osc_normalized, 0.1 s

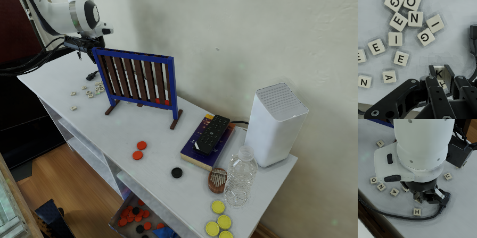R 554 309 34, 1 0 -100, -24 97 0, 18. Camera 181 -580 563, 49 54 -69, 71 -71 -5

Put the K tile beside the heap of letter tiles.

[-0.140, 0.039, 0.006, 0.000, 0.000, 0.000, 0.99]
